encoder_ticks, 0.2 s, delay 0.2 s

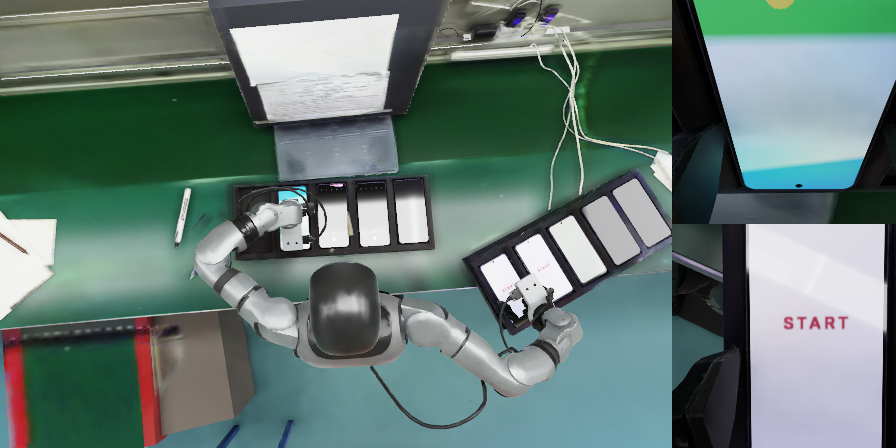R joints 62 -62 -29 20 41 -16 60, 27 -406 65, 43 21 -88, 45 -90 0, 79. L joints -79 61 -85 -10 37 -26 -60, 274 117 31, 23 1 -97, 1 100 1, 76. Camera 40 26 1257, 15 -1 -99, -7 -100 0
2759,1347,1719,2277,2516,1862,2732,79,1153,2744,1082,1934,2472,1753,1371,76

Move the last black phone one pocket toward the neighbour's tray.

2754,1349,1723,2278,2513,1862,2728,80,1154,2743,1082,1933,2472,1754,1371,80
